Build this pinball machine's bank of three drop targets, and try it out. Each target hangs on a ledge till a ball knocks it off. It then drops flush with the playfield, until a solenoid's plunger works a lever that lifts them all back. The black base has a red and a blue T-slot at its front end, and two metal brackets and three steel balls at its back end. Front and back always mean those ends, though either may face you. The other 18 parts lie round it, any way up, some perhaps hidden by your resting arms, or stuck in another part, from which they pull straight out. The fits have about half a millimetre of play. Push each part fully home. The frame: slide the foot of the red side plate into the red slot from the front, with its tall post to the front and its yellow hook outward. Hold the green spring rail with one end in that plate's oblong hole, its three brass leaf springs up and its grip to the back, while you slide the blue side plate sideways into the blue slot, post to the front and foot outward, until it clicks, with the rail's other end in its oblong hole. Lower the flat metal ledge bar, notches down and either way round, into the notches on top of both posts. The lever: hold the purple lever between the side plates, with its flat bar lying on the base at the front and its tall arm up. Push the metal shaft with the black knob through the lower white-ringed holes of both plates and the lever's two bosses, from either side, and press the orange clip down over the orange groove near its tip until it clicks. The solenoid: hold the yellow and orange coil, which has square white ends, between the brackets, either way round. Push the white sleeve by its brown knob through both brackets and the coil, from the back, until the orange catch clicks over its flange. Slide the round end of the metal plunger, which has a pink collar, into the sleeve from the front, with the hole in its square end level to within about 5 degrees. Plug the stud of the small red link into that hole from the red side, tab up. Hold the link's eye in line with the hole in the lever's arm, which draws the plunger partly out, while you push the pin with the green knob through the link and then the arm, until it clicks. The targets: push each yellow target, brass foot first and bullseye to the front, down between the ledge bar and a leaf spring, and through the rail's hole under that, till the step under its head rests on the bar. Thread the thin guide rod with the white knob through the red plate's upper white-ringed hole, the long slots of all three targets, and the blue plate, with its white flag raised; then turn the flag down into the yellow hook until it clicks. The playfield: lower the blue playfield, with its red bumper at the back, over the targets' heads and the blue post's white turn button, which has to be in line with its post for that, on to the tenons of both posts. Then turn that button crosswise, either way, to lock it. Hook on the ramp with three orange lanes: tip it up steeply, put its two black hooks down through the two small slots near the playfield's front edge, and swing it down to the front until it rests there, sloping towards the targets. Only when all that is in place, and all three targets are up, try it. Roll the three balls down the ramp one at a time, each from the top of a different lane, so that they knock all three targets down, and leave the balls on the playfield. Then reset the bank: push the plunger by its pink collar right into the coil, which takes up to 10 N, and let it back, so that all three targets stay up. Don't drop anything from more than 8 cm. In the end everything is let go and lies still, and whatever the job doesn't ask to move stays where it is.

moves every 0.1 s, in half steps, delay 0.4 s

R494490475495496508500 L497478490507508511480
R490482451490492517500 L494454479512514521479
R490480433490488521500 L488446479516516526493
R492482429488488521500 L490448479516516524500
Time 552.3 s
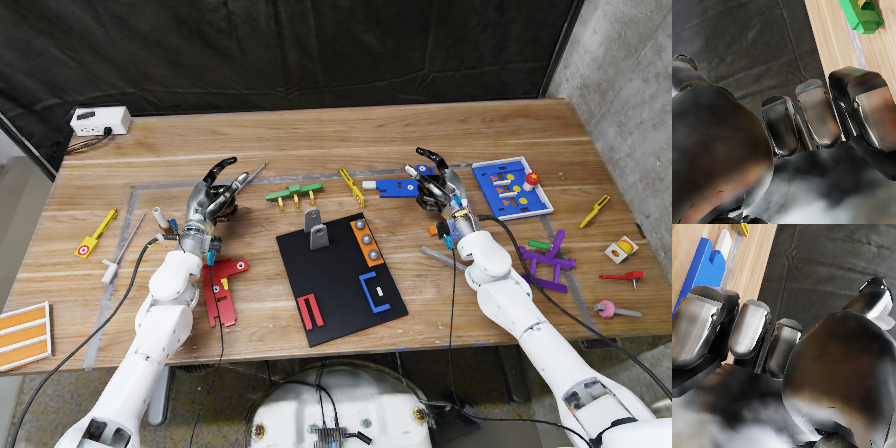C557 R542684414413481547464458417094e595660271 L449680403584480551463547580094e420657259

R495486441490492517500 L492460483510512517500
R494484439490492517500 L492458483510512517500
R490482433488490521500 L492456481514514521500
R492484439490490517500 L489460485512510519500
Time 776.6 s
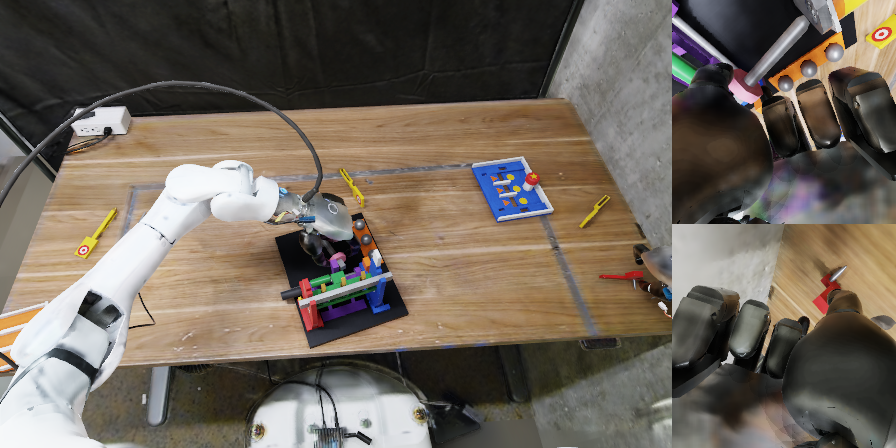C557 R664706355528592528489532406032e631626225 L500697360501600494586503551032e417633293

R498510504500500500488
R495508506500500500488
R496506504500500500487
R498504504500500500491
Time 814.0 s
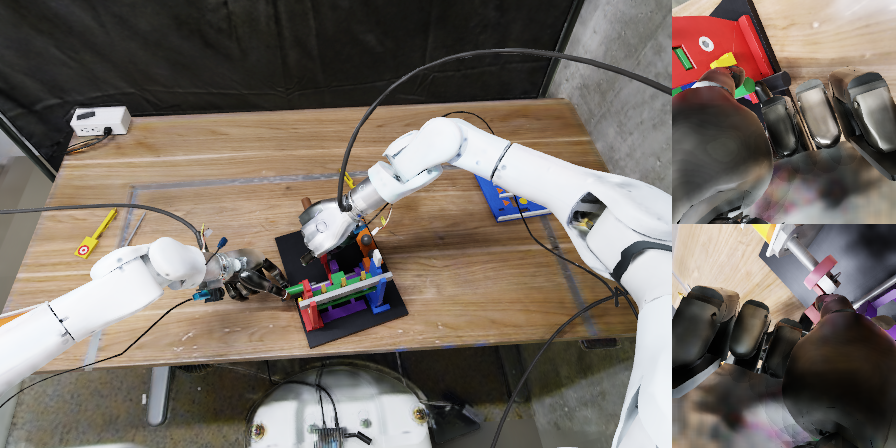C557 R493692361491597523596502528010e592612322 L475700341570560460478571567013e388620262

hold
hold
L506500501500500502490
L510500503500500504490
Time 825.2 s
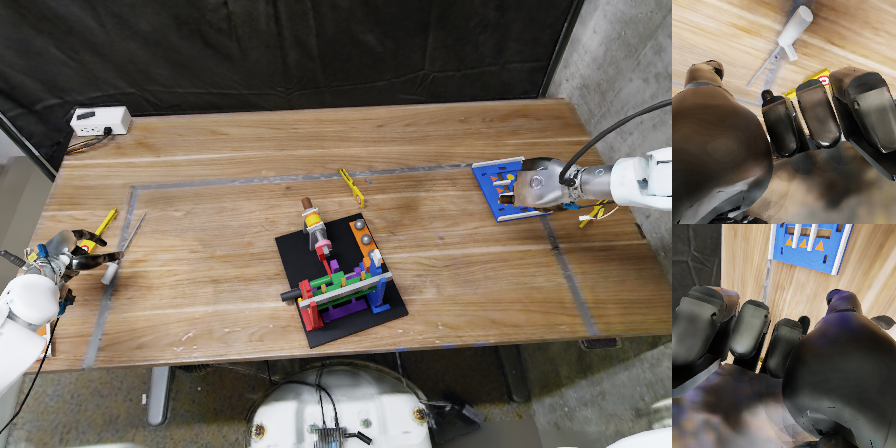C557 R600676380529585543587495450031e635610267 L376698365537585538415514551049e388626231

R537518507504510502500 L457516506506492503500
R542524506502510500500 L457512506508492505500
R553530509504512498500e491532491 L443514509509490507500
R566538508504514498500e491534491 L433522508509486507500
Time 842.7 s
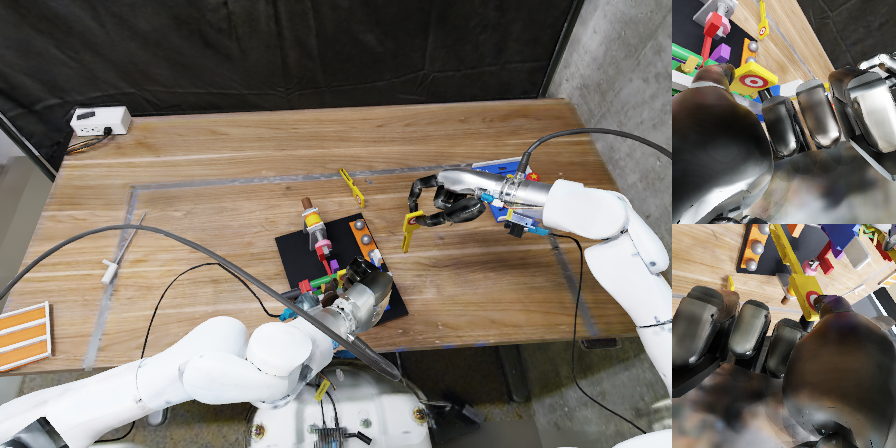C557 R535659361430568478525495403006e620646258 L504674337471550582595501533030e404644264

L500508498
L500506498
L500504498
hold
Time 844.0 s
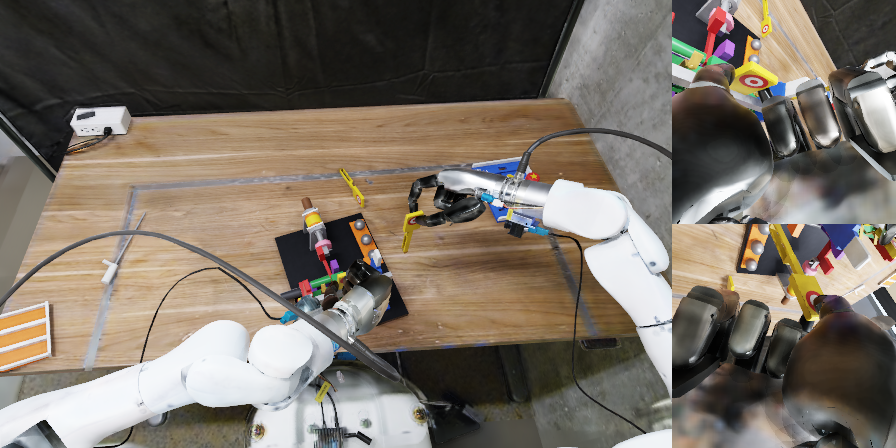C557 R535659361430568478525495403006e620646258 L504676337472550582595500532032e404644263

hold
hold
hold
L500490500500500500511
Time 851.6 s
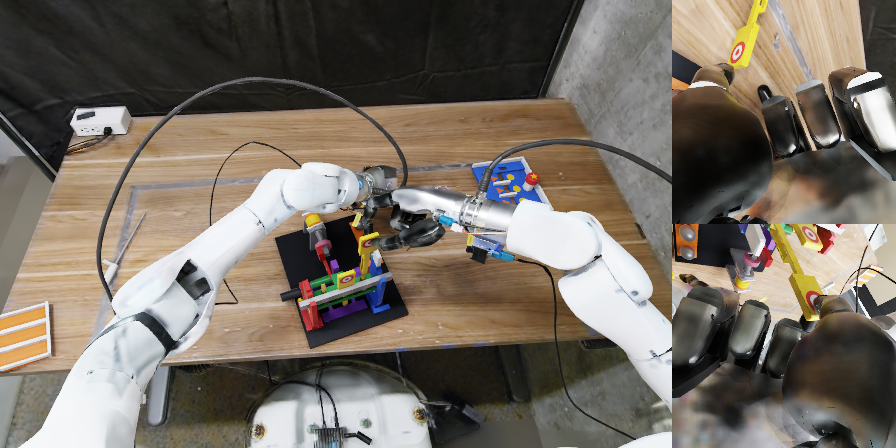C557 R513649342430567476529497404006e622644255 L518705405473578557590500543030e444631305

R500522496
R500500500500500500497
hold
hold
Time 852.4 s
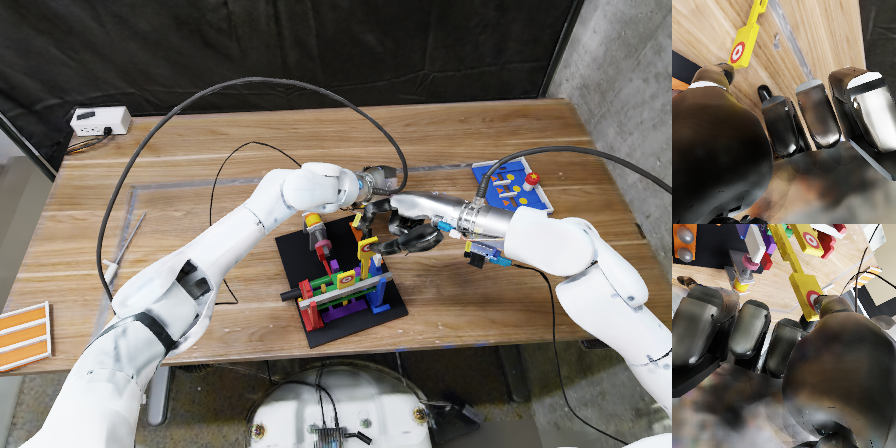C557 R513650341429567477530498405006e621645253 L518705405473578557590500543030e444631305

R502518498
R504520500500500502497
R502520498
R500518498
R498516498
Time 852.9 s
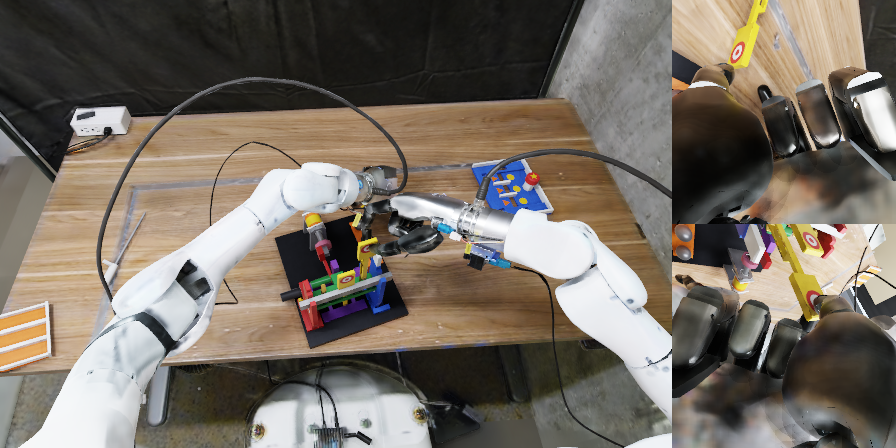C557 R513651341429567477530499405006e621645252 L518705405473578557590500543030e444631305

R498516498
R500520498
R500520498
R498520498
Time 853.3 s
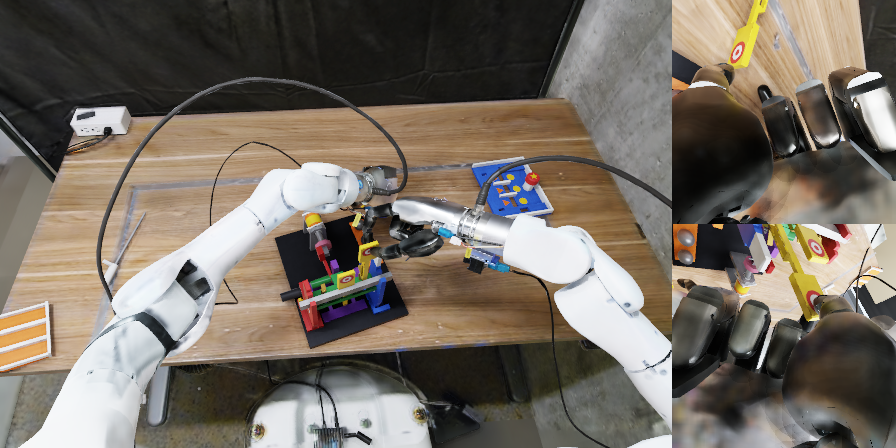C557 R514654341428566477530500405006e621645250 L518705405473578557590500543030e444631305

R498516498
R498516498
R498518498
R498520498
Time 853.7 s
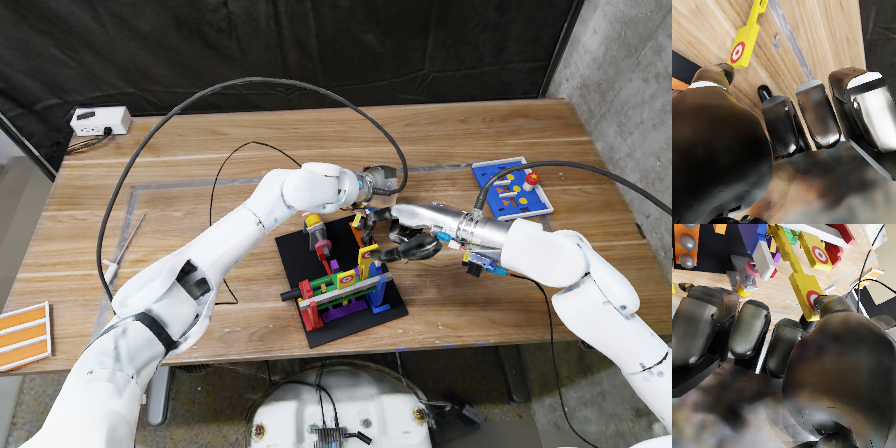C557 R514657341428566478530500405006e621646250 L518705405473578557590500543030e444631305

R500520496
R500520496
R498520498
R498514498
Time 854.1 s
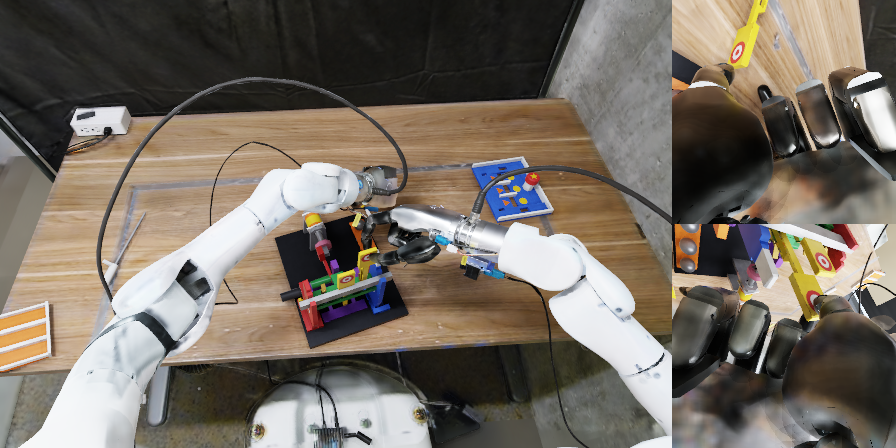C557 R514660341428566477530500405006e620646249 L518705405473578557590500543030e444631305

R498514498
R498516498
R500520498
R500520498
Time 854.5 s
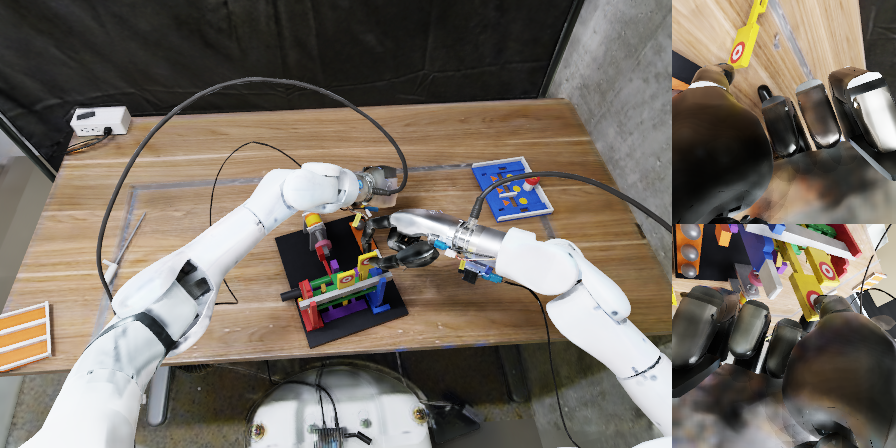C557 R514662341428566477530500405006e620646248 L518705405473578557590500543030e444631305

R498520498
R498514498
R498514498
R498516498
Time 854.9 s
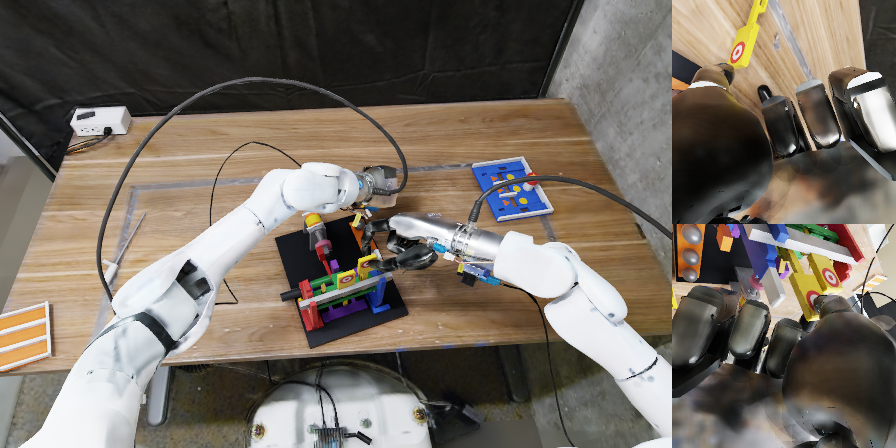C557 R514665341428566477530500405006e620647248 L518705405473578557590500543030e444631305

R500520498
R500514498
R498514496
R498516498
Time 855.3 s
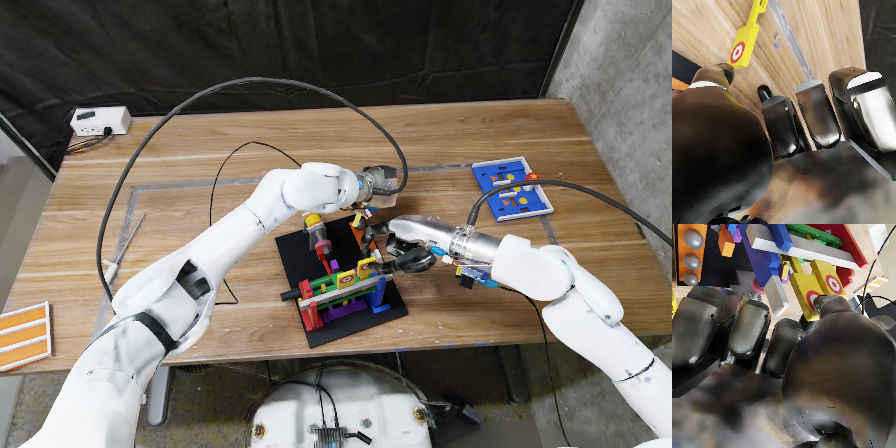C557 R514668341428566477530500405006e620647247 L518705405473578557590500543030e444631305

R498514498
R498512498
R498512496
R498512496
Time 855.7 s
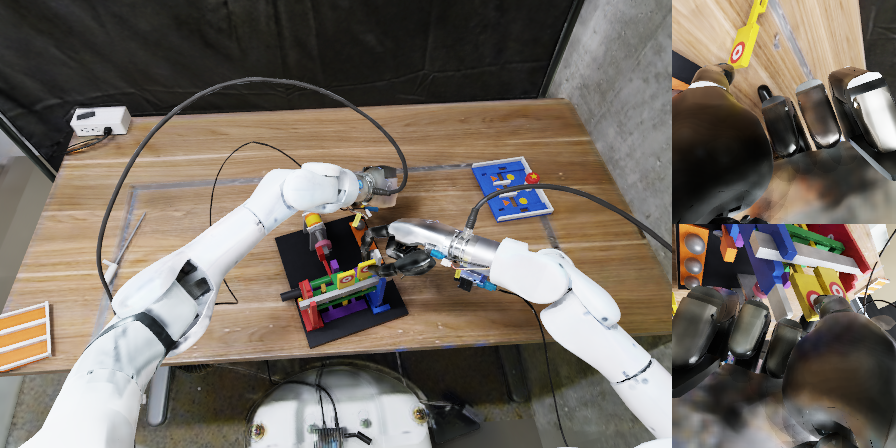C557 R514670341428566477530500405006e619647247 L518705405473578557590500543030e444631305

R498512496
R498508498
R500504498
R500504498
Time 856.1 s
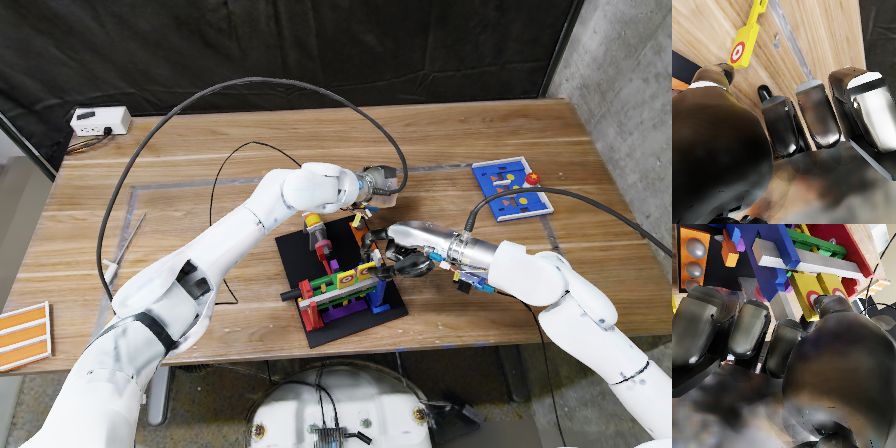C557 R514672341428566477530500405006e619647247 L518705405473578557590500543030e444631305

R500504498
R500504498
R500504498
R500504498
R500504498
R500504498
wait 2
R500502496 L493514509503496492500
R501502494 L488526517506492482500
R500502496 L479538514503492488500
L479538512
L491520509
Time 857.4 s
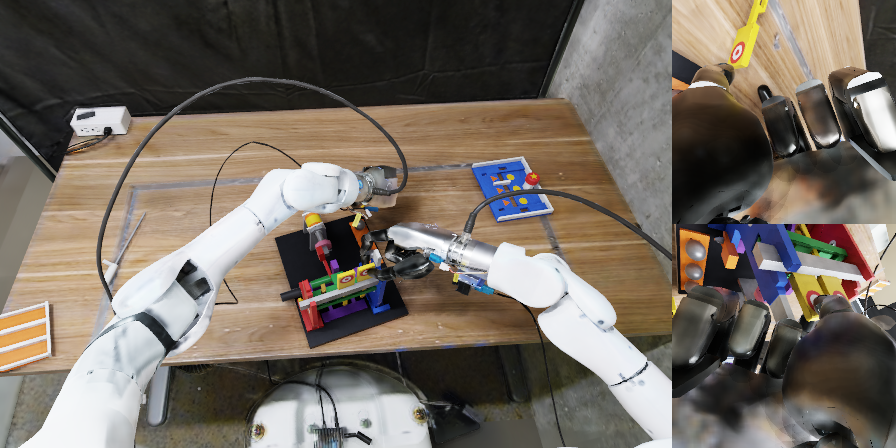C557 R514672341428566478530500405006e619647246 L519705407476578558590495544030e444632304

R500502498498500500514 L497514508
R500504498498500500508 L497512512
R500504498 L495510508
R498496500502500500511 L498508502500498500485
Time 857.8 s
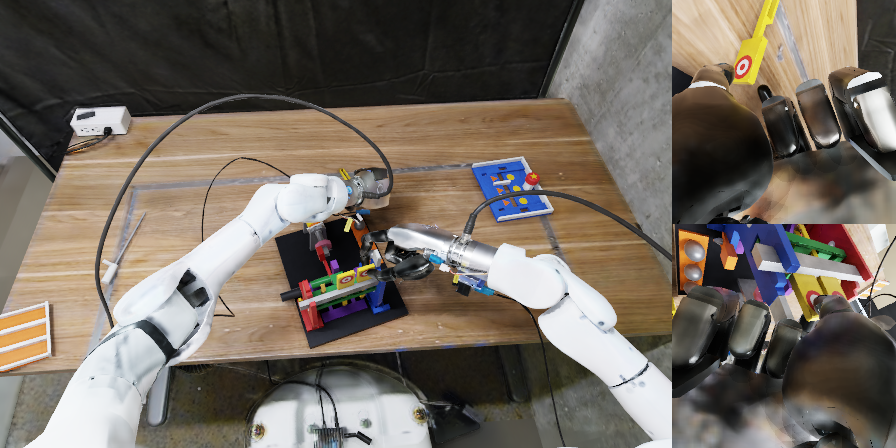C557 R514672341428566477530500405006e619647246 L516711409477578558588492546030e444634303

R498496502502500500511 L502510500500500498485
R504496502502500500521 L502512498500500500488
R512494505502500500517 L498510498500500502494
R516494505502500500508 L500506498
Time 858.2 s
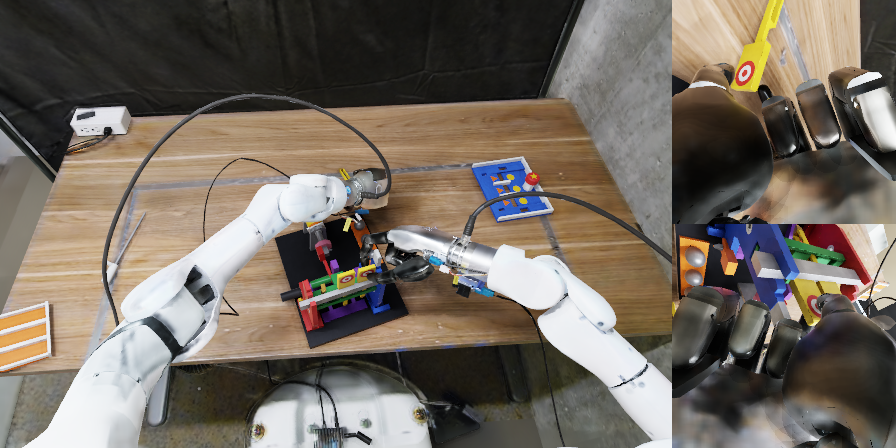C557 R514673340428566477530499405015e619647246 L515712410477578558588491547021e446633303

R516496505 L500506498
R510500503 L500506498498500500494
R504500502 L498504498498500500494
L498504498
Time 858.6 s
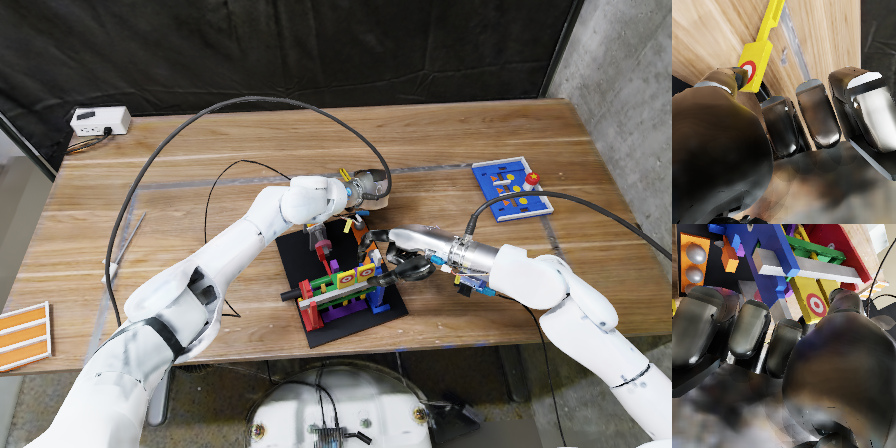C557 R515672341428566477530500405035e619647246 L516714410477578558588491546007e447633303

L498504498
L498504498
L498504498
L498504498
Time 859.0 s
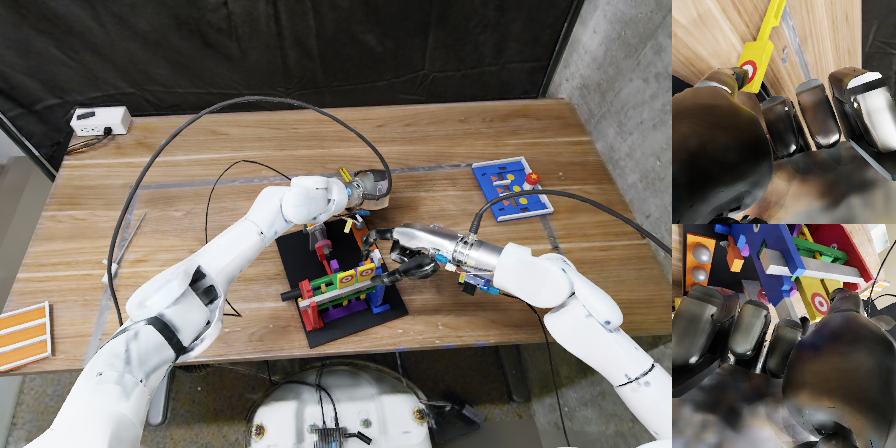C557 R516672341428566477530500405035e620646246 L516714410478578558588491546006e447633303

L498502498
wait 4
R521462508 L498476500
R541424514 L500450500
R560436526 L501428494501496492496
R568468528 L499422488499490484496
R572488529 L494430481496488482496
R545494518 L497456490499492488496
R517500508 L497452488499490486496
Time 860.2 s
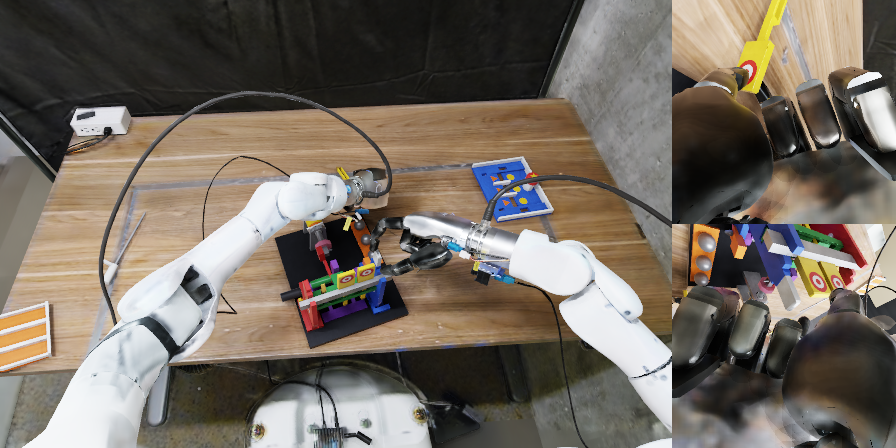C557 R524661344428565477531500405036e622644246 L515706408478580555587490549006e442634302

L492440473496486482496
L490434475496486480496
L490432475496486480496
L488430473494484477496
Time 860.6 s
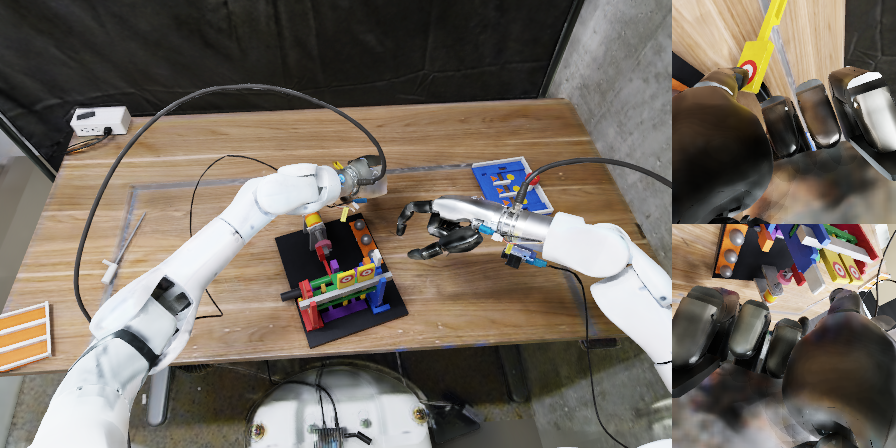C557 R531660347428566478530501405036e624642247 L514697403482584551581484556006e434637298

L488436477496484480496
L486438477498484480496
L487434469496482478496
L488440473496484480496
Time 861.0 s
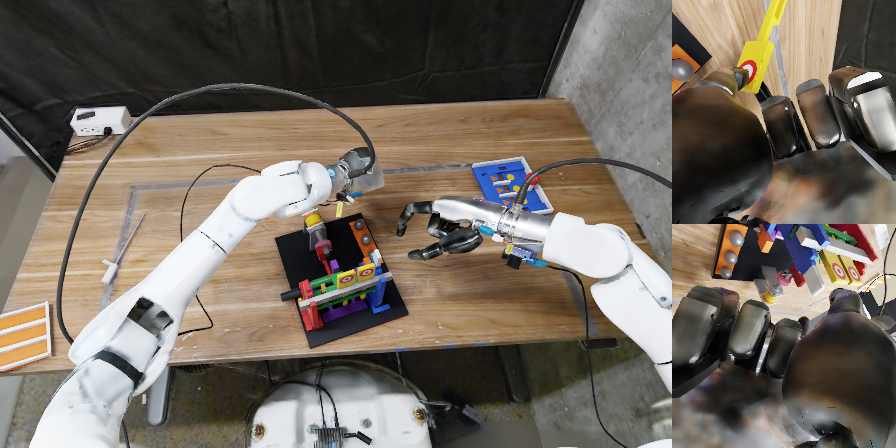C557 R531660347428566477530500405036e624642247 L512686397488589545573477564006e429641292

L488440473496484480496e479514468
L485438468494482475496e479516464
L486450477496486482496
L486450473496484482496
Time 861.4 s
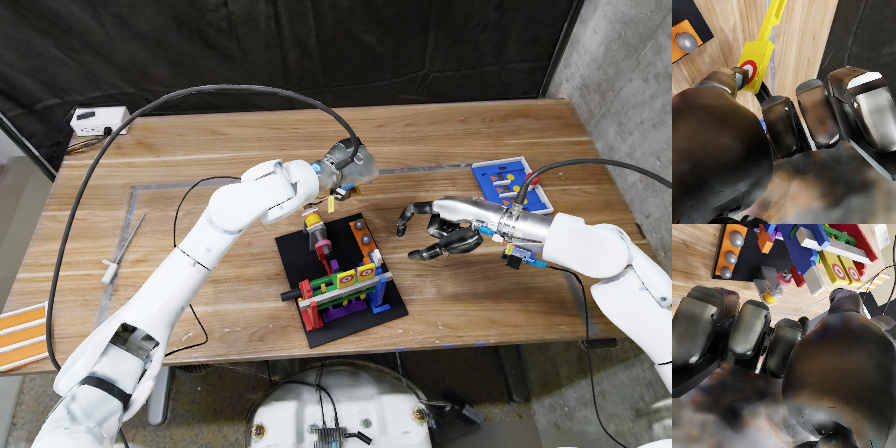C557 R531660347428566477530500405036e624642247 L510675391496591540562471573006e425646285

L485442464492480475496
L488452473496486480496
L486456473496484480496
L483448462492478475496
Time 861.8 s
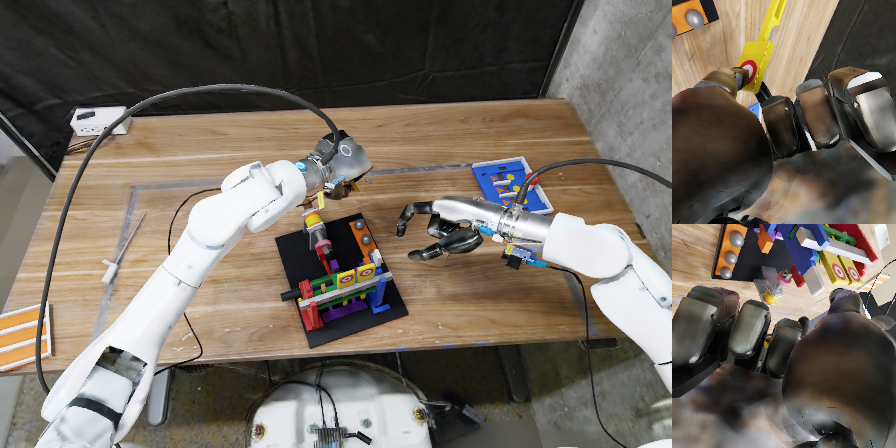C557 R531660347428566477530500405036e624642247 L507666385504593535549467581006e422649279

L490460475496486482496
L490462473496486480496
L485456462492480473496
L484452452491478469496
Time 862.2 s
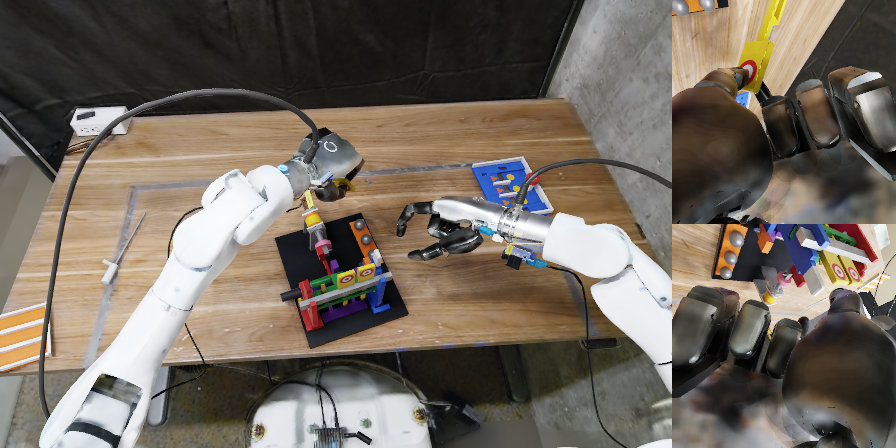C557 R531660347428566477530500405036e624642247 L505657377514594531533466588006e422653271

L482458452491476469496
L482464452491476469496
L484468452491476469496
L482474452491476469496
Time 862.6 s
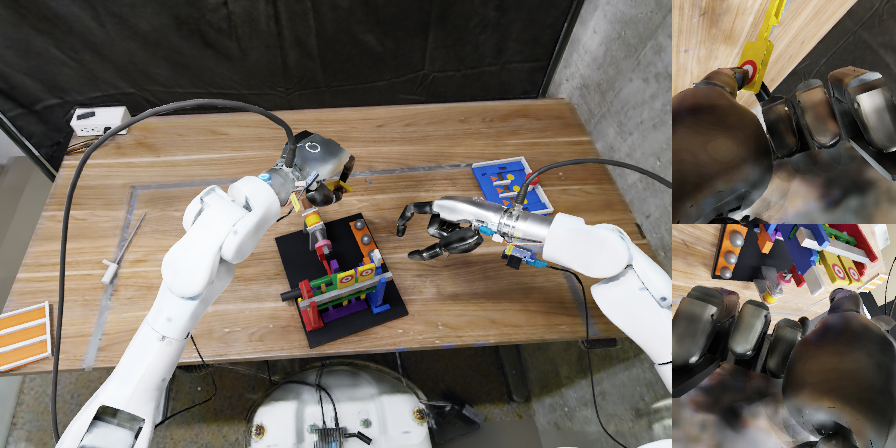C557 R531660347428566477530500405036e624642247 L502650370526592528517467593006e425658262

L483476450491476469496
L483482450489476471496
L484484450489478469496
L487488449491478469496
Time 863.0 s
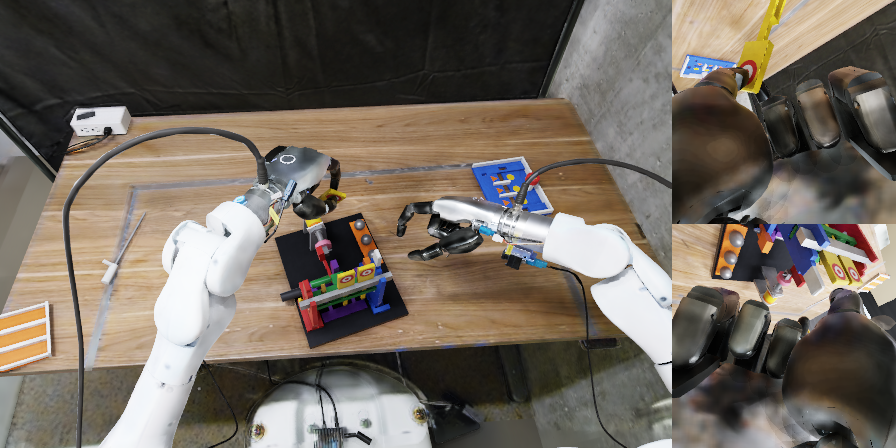C557 R531660347428566477530500405036e624642247 L499644360540587528494472596006e431664250

L484492450491476469496
L487496449489478469496
L487498449489478469496
L493498469494486481496
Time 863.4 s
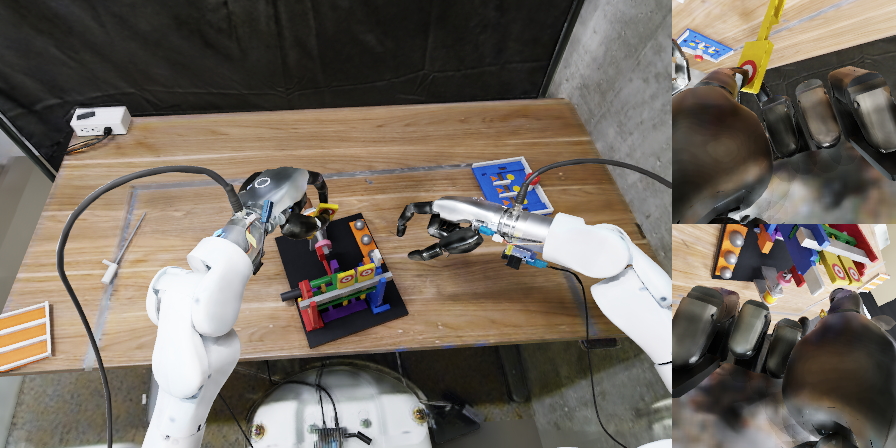C557 R531660347428566477530500405036e624642247 L495641351552580529473483595006e439667235

L498506474495490486496
L496508476495490486496
L497512472493490485496
L497506484497492492496
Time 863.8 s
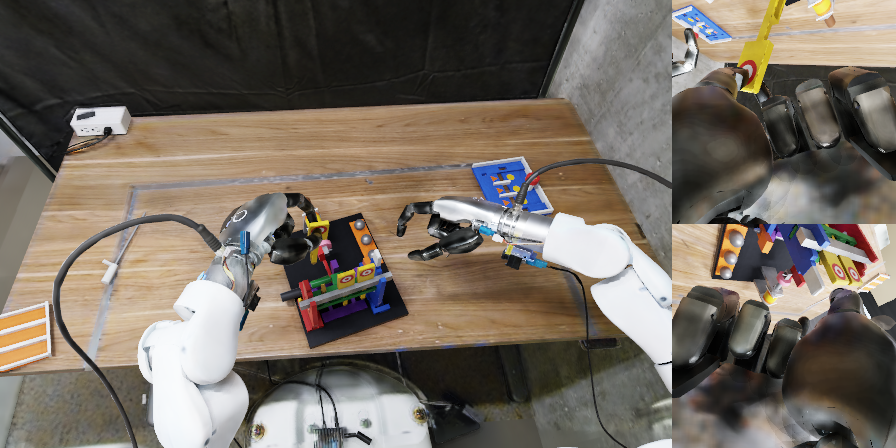C557 R531660347428566477530500405036e624642247 L493641342562571532458496591006e448666219

L501506490
L503506494
L503508494
L503510492e510490475
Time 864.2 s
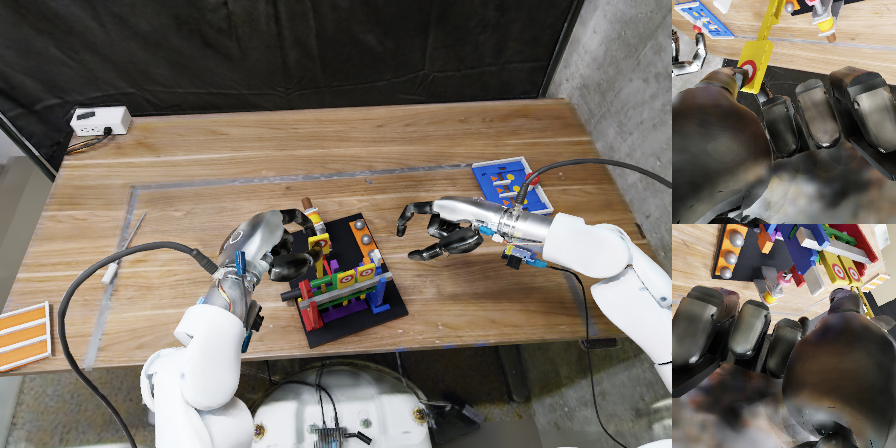C557 R531660347428566477530500405036e624642247 L493643338565568533454501589006e450664212

L503512492e513490473
L501512494
L498506498
L496502502
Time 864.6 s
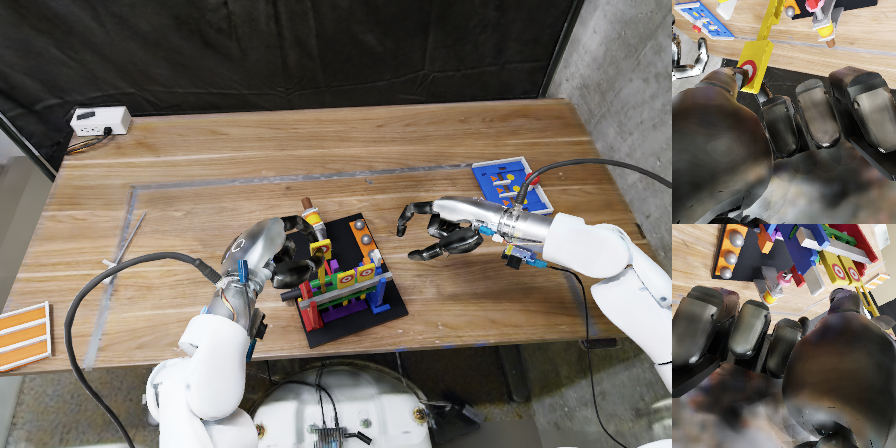C557 R531660347428566477530500405036e624642247 L494645336565568534453501588006e451662208

L496498504
L496498504
L496498504
L496498504
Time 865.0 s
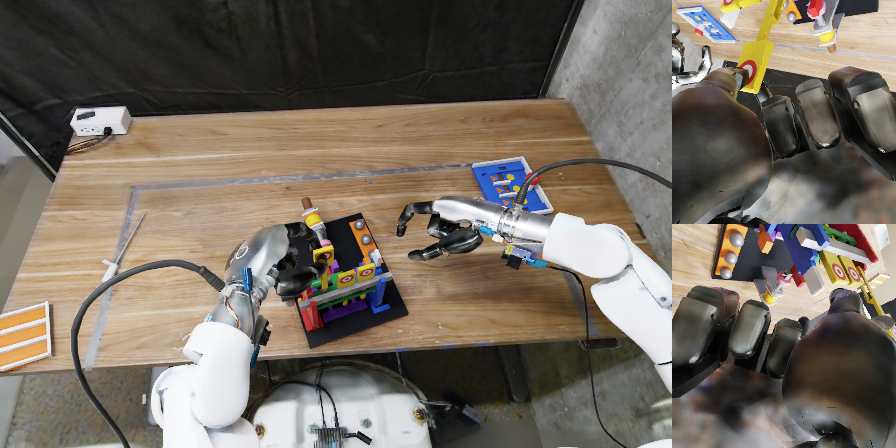C557 R531660347428566477530500405036e624642247 L495647335566568533453502588006e452661204

L496498502
L496498502
hold
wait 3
L500504498502500500496
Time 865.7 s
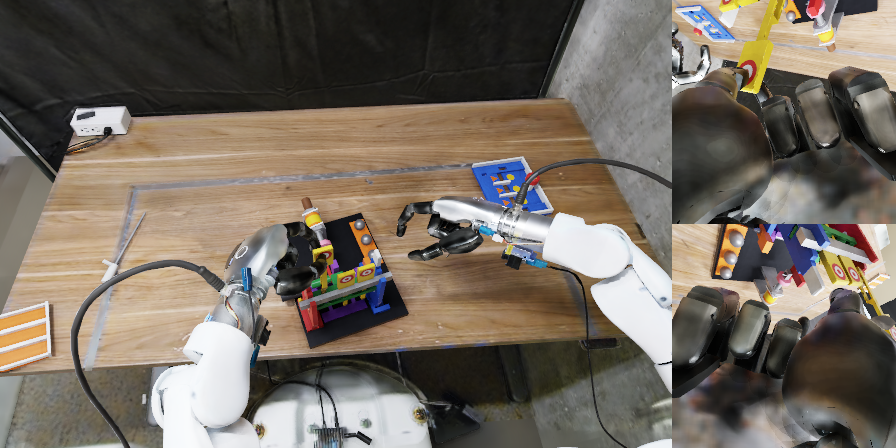C557 R531660347428566477530500405036e624642247 L494647335565568534453501588006e452661204

L500510498506498501496
L500518496
L503524494
L502522496
L502516496
L500516496e507492487
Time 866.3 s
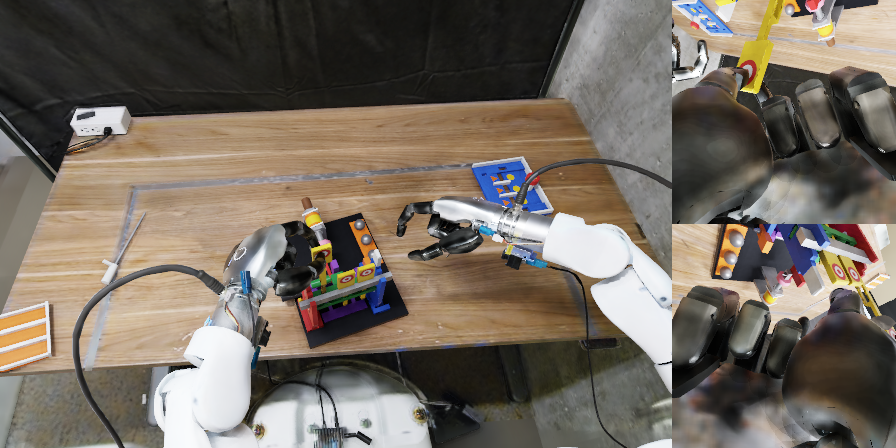C557 R531660347428566477530500405036e624642247 L494648335565566537452499588006e451660201

L502516498e509492485
L500518498
L500524496
L500528496
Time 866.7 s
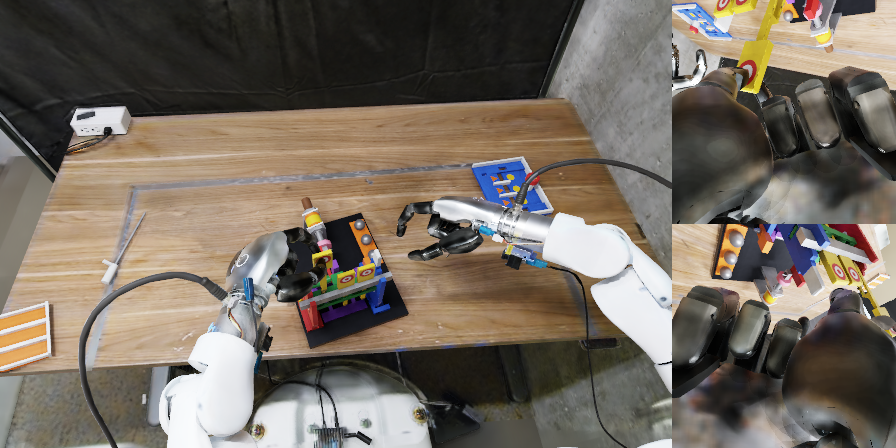C557 R531660347428566477530500405036e624642247 L494650335565566537452498588006e451658198

L500518498
L500516498
L502516498
L502518498
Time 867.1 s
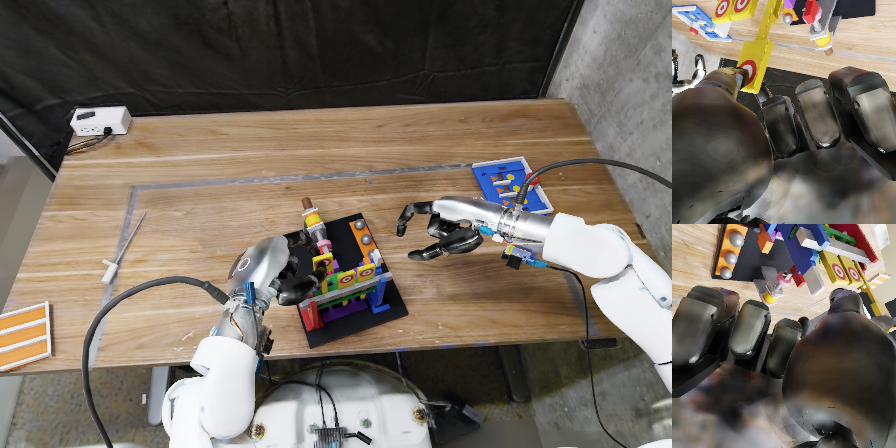C557 R531660347428566477530500405036e624642247 L494653335565566537452499588006e451657197

L502520496e507492489
L502520496e507492487
L500520498
L500514498
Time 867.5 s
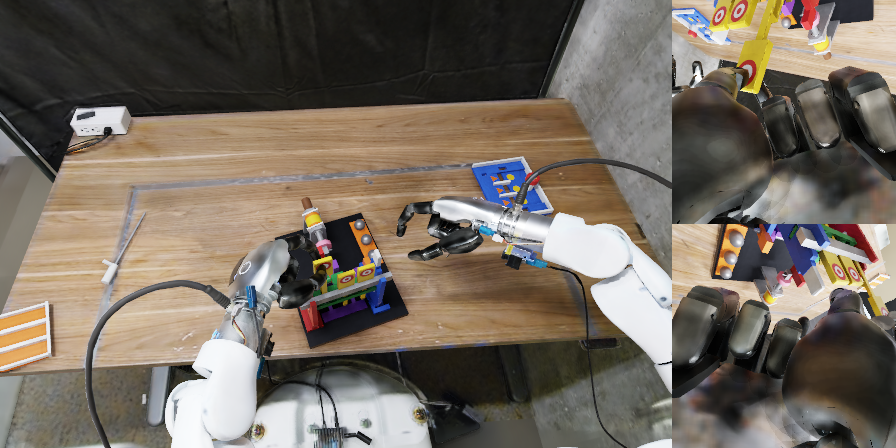C557 R531660347428566477530500405036e624642247 L494656335565566537452499588006e451656195

L502514498
L502516498
L502520498
L502520498
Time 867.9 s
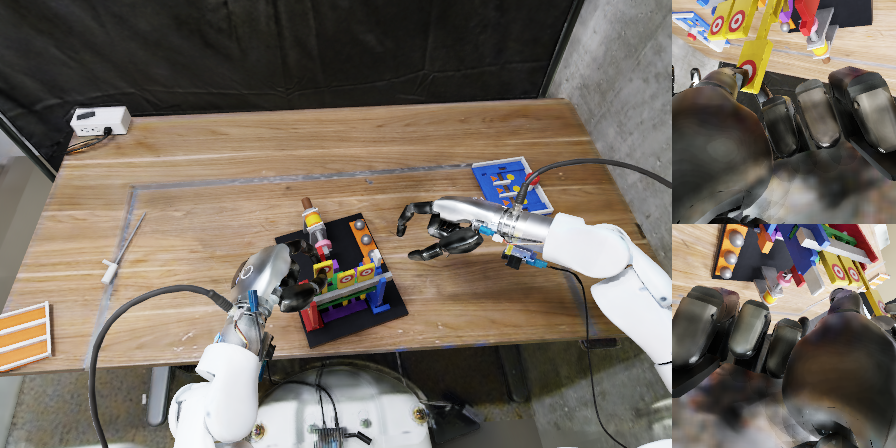C557 R531660347428566477530500405036e624642247 L494658335565567537452499588006e452655194

L502520496
L502518496
L500516498
L500516498
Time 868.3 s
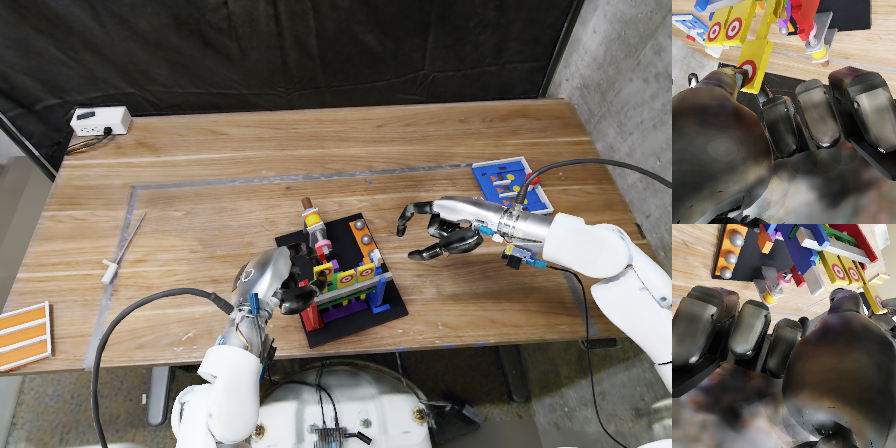C557 R531660347428566477530500405036e624642247 L494661335565566537452499588006e451655193

L502518498
L502520498
L502520498
L500518496
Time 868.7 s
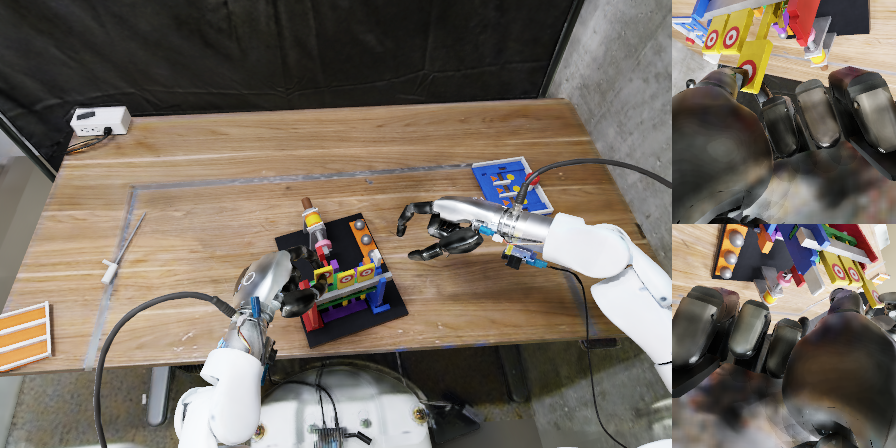C557 R531660347428566477530500405036e624642247 L494664335565566537452499588006e451655192

L500518496
L502520498
L502520498
L502514498
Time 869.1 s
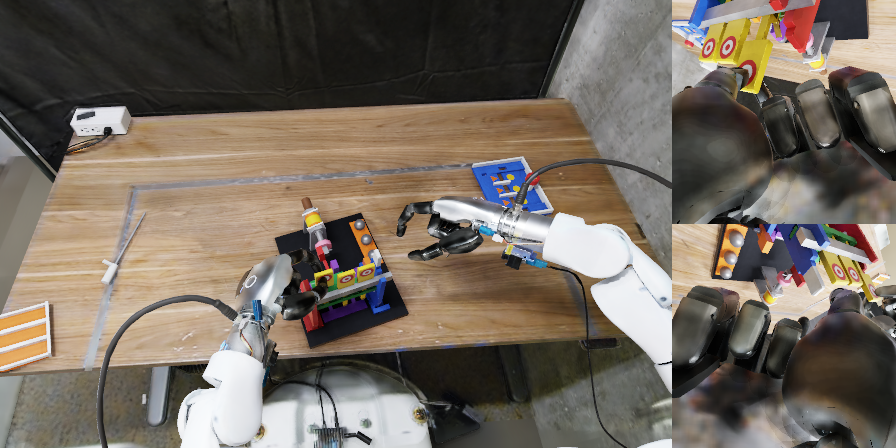C557 R531660347428566477530500405036e624642247 L494666335565566537452499588006e450654192

L502512496
L502516496
L502516496
L502516496
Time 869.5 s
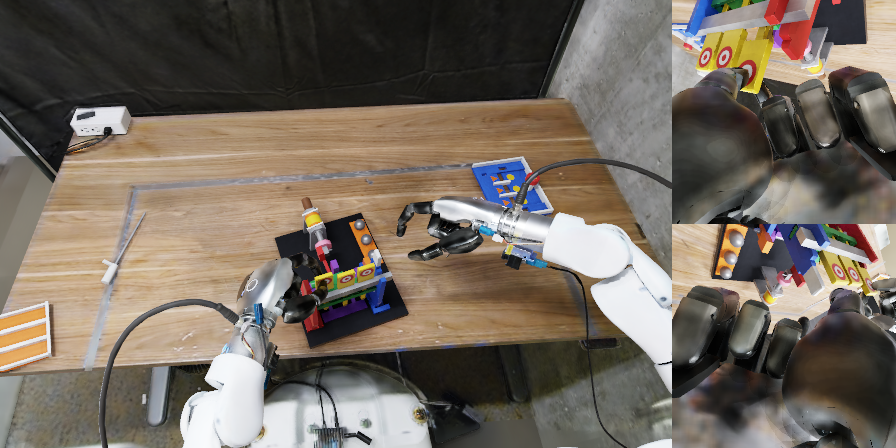C557 R531660347428566477530500405036e624642247 L494669335565567537452499588006e450654191

L502512496
L502512496
L502508496
L502506498
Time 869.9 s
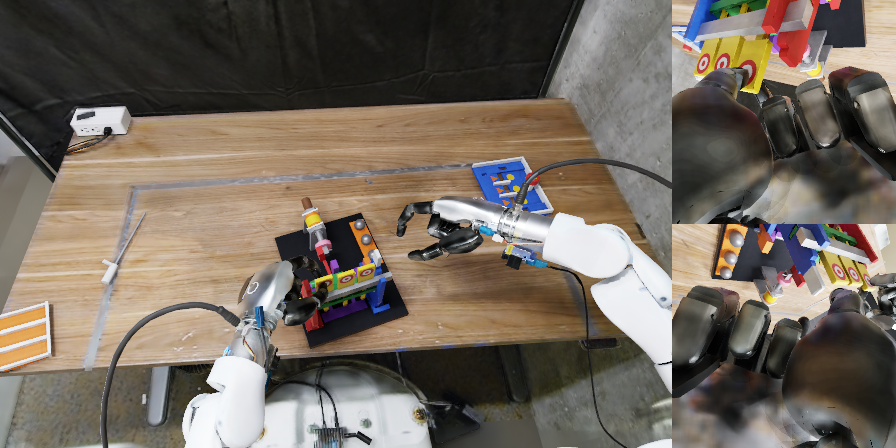C557 R531660347428566477530500405036e624642247 L494671334565566537452499587006e450654191

L502504498
L502506498
L502504498
L502504498
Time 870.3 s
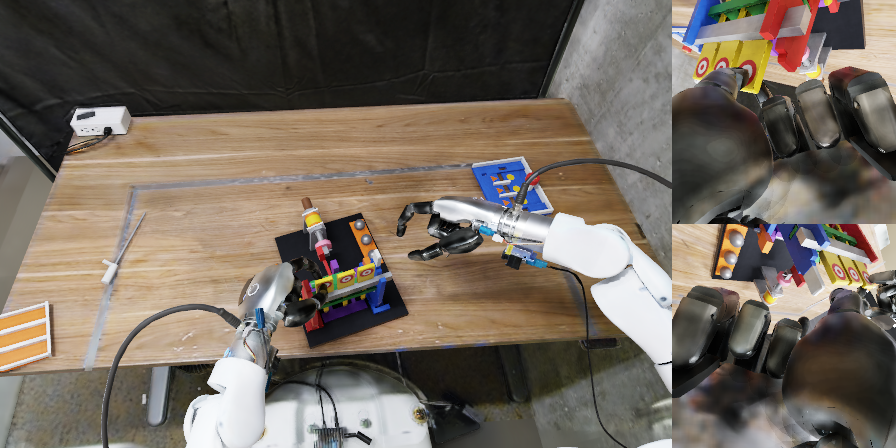C557 R531660347428566477530500405036e624642247 L494672334565567537452499587006e449653191

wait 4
L502502498500500500514
L502502500500500500507
L502502500500500500513
L502498500500500500511
L500498502500500500506
hold
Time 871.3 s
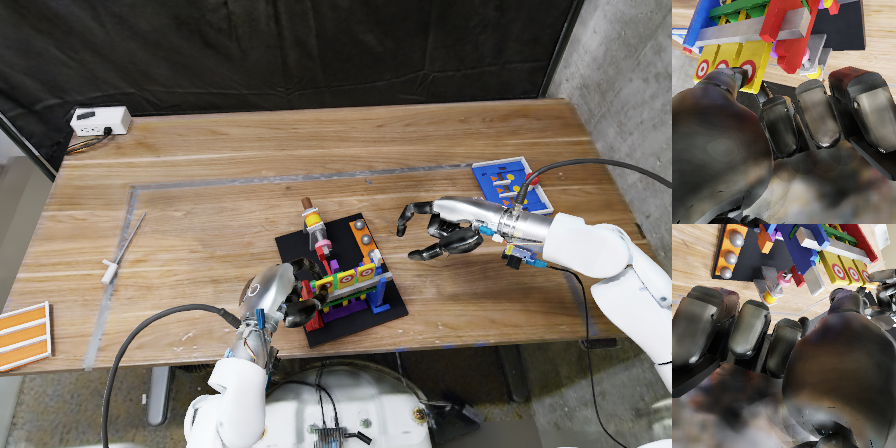C557 R531660347428566477530500405036e624642247 L494673334565567536452499588011e449654191

hold
hold
L494498497502500500516
L489496493502500500516
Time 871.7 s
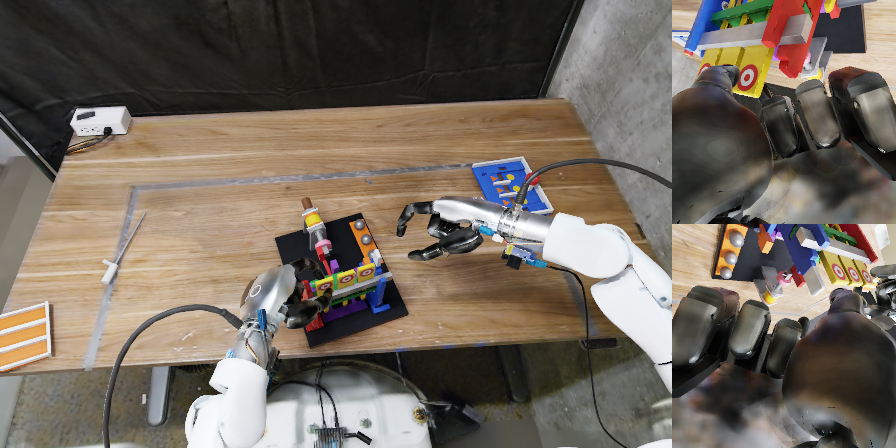C557 R531660347428566477530500405036e624642247 L495673334565567536452499588020e449653191

L487500491500500500508
L487500493
L492500495
L496500498
hold
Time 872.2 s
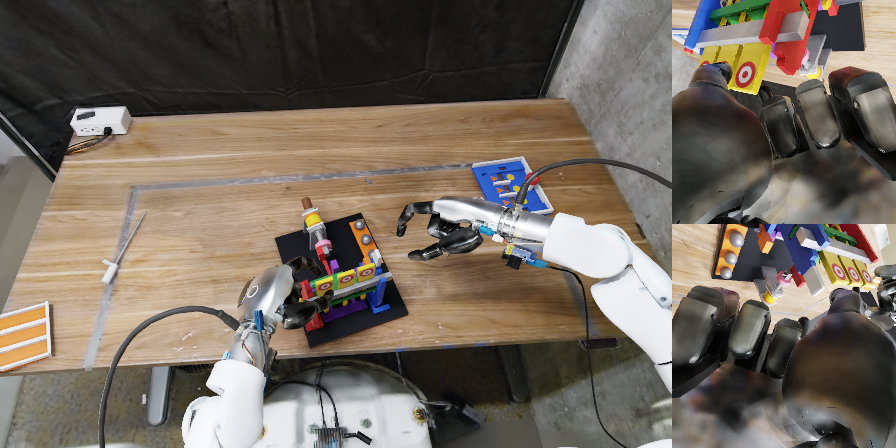C557 R531660347428566477530500405036e624642247 L493673333565566536452499588035e448653190

hold
hold
hold
R511524495495508506500 L483482490
